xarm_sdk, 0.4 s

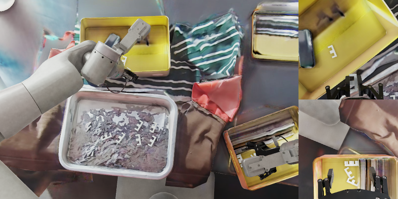R 214 -215 101, -17 37 -91, 91 41 0, 69. L 458 180 106, 24 -13 -96, -49 -87 0, 13. Camera 186 86 1000, 21 2 -98, 8 -100 0
right.set_servo_cartesian([214.0, -215.4, 101.5, -179.8, -23.9, 114.4])
right.set_gripper_position(834)
left.set_servo_cartesian([458.1, 180.4, 105.6, -179.7, -16.2, -29.5])
left.set_gripper_position(161)

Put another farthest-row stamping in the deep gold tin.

right.set_servo_cartesian([214.0, -215.4, 101.4, -179.9, -23.8, 114.4])
right.set_gripper_position(842)
left.set_servo_cartesian([484.7, 179.5, 104.2, -179.7, -15.9, -28.1])
left.set_gripper_position(143)
